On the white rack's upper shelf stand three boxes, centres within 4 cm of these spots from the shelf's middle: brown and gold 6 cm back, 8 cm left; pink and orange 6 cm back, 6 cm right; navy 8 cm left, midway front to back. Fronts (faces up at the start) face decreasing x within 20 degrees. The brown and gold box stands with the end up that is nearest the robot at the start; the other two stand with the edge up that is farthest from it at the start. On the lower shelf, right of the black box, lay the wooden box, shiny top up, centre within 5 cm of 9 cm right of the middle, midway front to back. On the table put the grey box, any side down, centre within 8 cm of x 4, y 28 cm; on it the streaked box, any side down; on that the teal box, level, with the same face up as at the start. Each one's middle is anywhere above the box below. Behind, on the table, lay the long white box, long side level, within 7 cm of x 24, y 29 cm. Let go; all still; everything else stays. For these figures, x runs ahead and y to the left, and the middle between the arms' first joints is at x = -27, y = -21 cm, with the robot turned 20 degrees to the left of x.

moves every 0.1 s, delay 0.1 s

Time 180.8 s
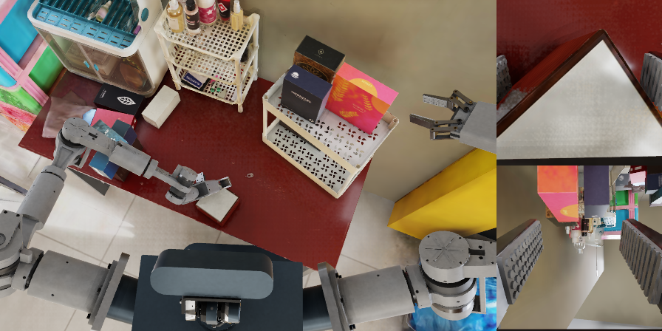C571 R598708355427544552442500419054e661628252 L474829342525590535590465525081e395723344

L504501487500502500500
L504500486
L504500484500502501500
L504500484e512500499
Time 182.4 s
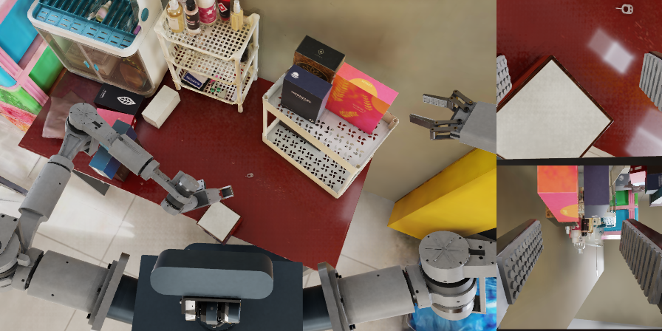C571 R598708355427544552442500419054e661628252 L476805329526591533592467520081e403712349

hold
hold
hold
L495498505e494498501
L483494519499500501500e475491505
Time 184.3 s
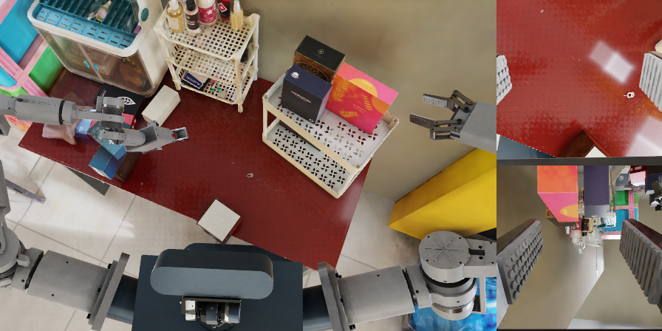C571 R598708355427545552441500419054e661628253 L444782365525591533592467521081e353690347

R492511494490501506500e502503511
R488516492486502508500e503505516
R485520489482502511500e504507521
R482524486477502513500e505510526
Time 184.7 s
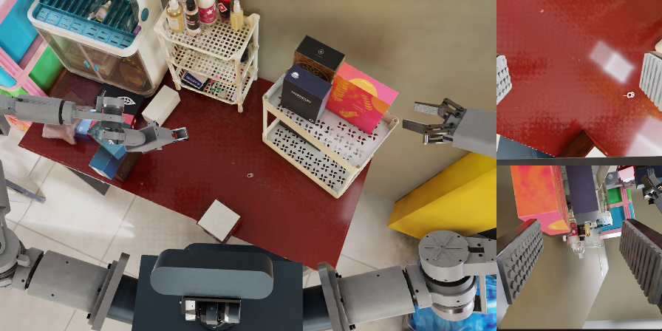C571 R594713352424545546441480422054e662629258 L444782365525591533592467521081e353690347

R480527483473503513500e505512528
R478528480471504514500e504514529
R476528477468504515500e504518532
R475529474465504515500e504521534
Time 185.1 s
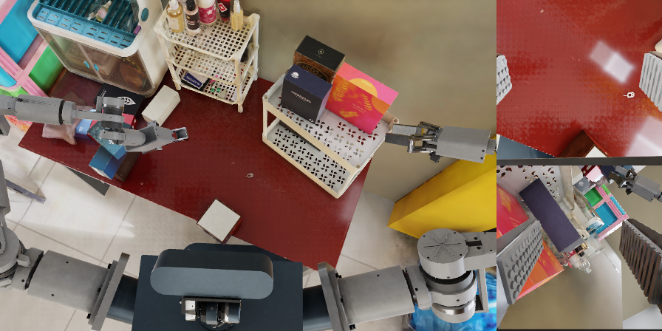C571 R585724345415542532447438442054e665635270 L444782365525591533592467521081e353690347

R475527472464504515500e503524533
R475526470462504514500e502527533
R476524470462503513500e502529531
R476520469462503513500e500530530
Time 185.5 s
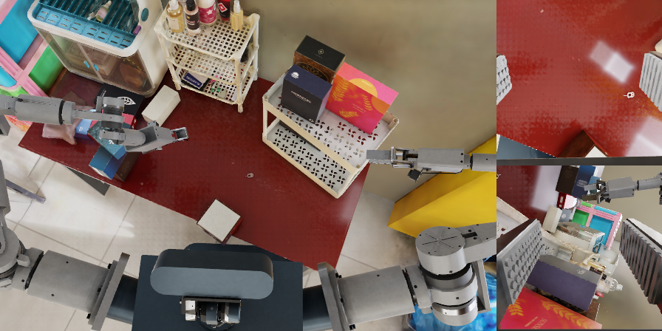C571 R574735333407534516464407489054e666645283 L444782365525591533592467521081e353690347

R477518468461503512500e499531528
R479516469463501510500e499532524
R480513471464501509500e498532522
R482510473467501508500e497530519
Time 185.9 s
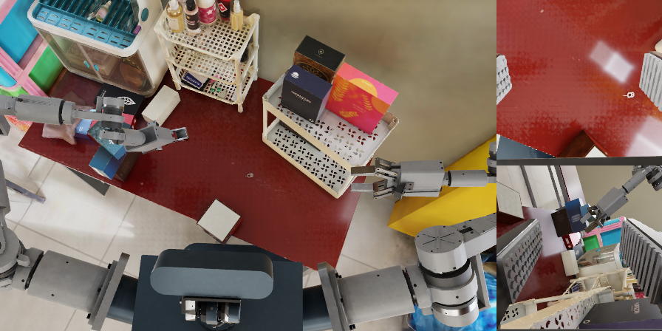C571 R564742320402521504483412544054e667658294 L444782365525591533592467521081e353690347

R484508474470500508500e497530516
R486507478473500507500e497527513
R488505482477500505500e497523510
R491503486482500504500e497517507
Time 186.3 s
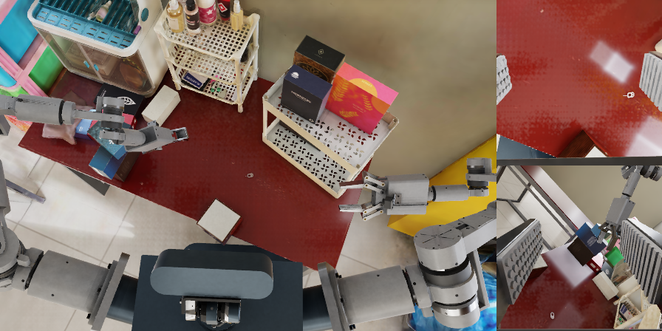C571 R557745310400509498493437577054e666669301 L444782365525591533592467521081e353690347

R494502489487500503500e498513505
R496502493493499501500e499507503
R498501498497499500500e500502501
hold
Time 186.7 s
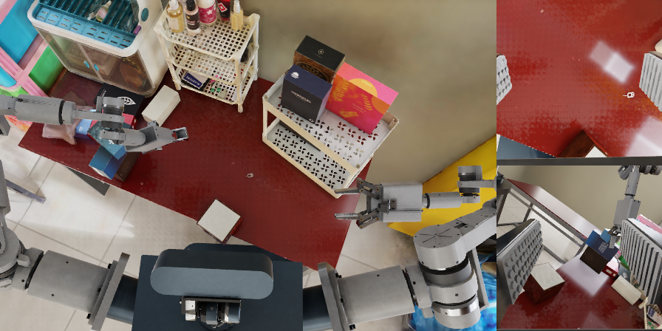C571 R555745307400504496495450587054e665674303 L444782365525591533592467521081e353690347

hold
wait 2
R499503501498501500500e500504501
R494511503492502501500e498515504
R487521505484504502500e495530508
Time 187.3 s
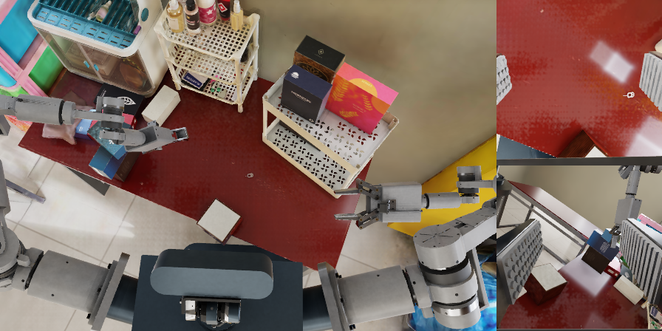C571 R554746307400503497495454588054e664677304 L444782365525591533592467521081e353690347

R481531505478506502500e491544510
R475540504472506503500e487556508
R467548501466508505500e482569503
R461553498462510506500e477577496
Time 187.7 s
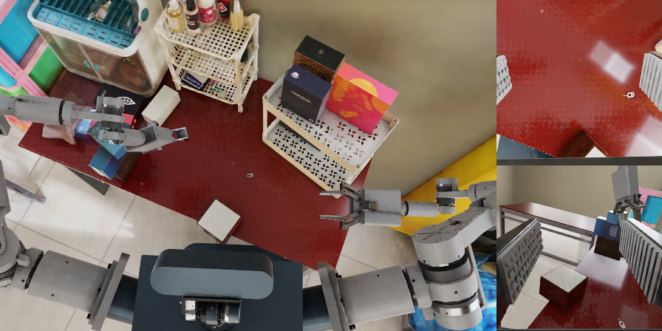C571 R546761310400499506506489599054e660696306 L444782365525591533592467521081e353690347

R456556492459510507500e472579488
R451558487457511508500e466581478
R449556482457511509500e462577469
R446553477456512511500e457573460
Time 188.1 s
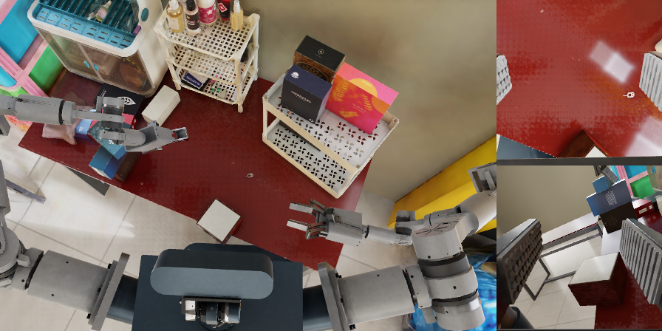C571 R527785308403496524519551584054e647729301 L444782365525591533592467521081e353690347

R445549474457512511500e455565454
R445542473460512511500e454554453
R451534474464511510500e456542454
R455527475468510510500e459533457
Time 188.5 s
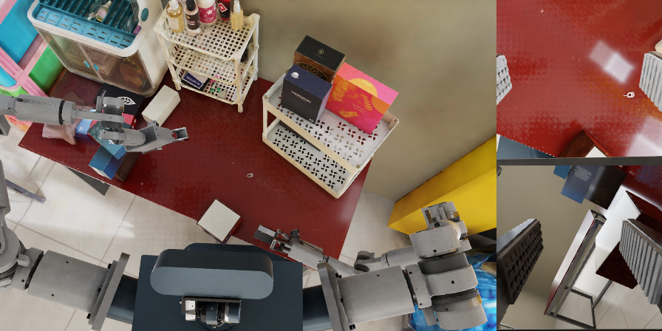C571 R504805299410500543516593534054e629754284 L444782365525591533592467521081e353690347

R463519479474509508500e465524464
R474514484481507506500e474515474
R483506490490504504500e484508485
R493502496496501501500e494503494
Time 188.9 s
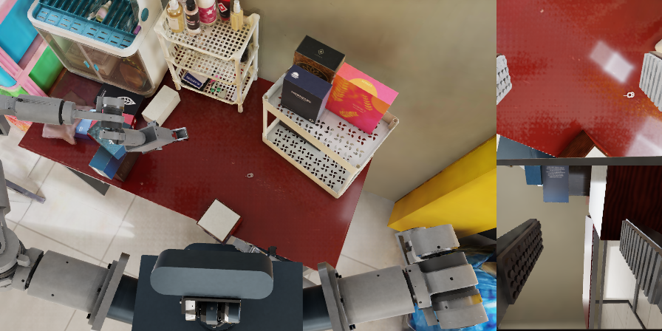C571 R490813292415505552506600499054e615764271 L444782365525591533592467521081e353690347

hold
hold
hold
hold
R498505501500500500526
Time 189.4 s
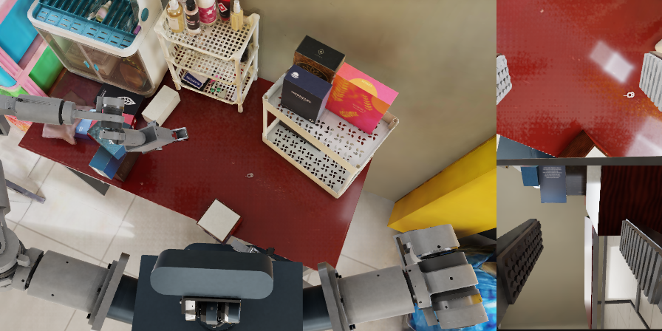C571 R489814292415506553506600497054e613764270 L444782365525591533592467521081e353690347

R496510503500500500526
R495513504501500500519
R494512504501500500506
R494512504
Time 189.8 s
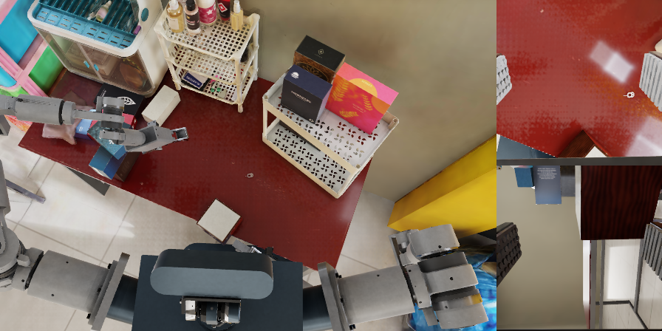C571 R488819293415507553506600497079e610765270 L444782365525591533592467521081e353690347

R495511504
R493509505
R490508505
R489507505
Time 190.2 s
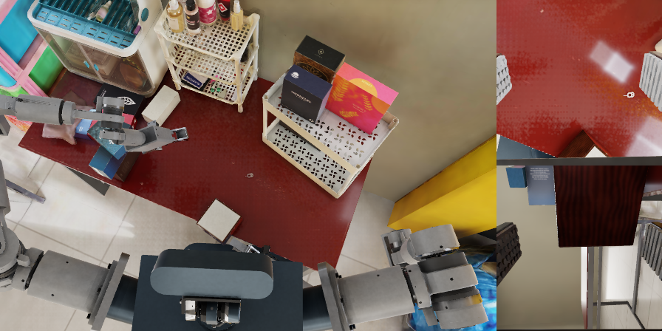C571 R486823295415507553506600497079e605767270 L444782365525591533592467521081e353690347

R491506505
R491506505
R492506505
R494504504
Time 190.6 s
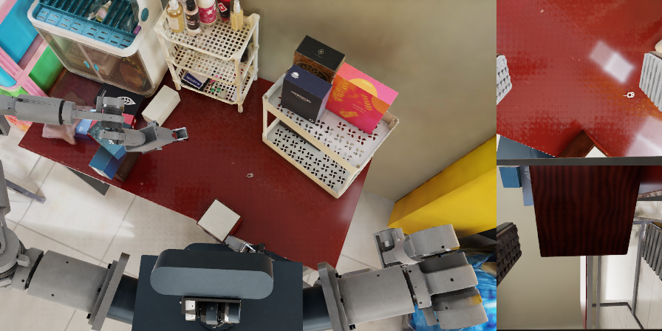C571 R482826297415507553506600497079e600767271 L444782365525591533592467521081e353690347

R494502503
R493501503
R493500504
R494500504
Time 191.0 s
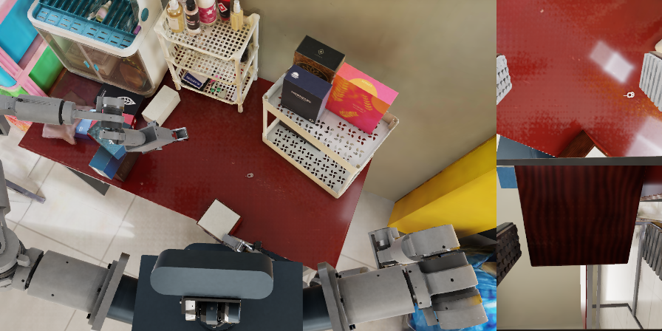C571 R479827299415506553506600497079e596768272 L444782365525591533592467521081e353690347

R495500503
R496500503
R496501503
R496501502
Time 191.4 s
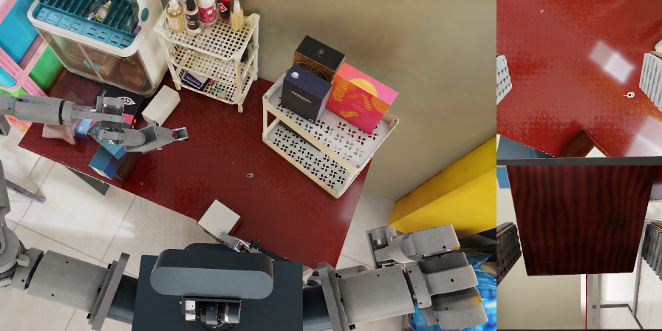C571 R477827300415506553506600497079e595768272 L444782365525591533592467521081e353690347

R496500501e500501495
R497500502e500501495
R499500502
R498500501
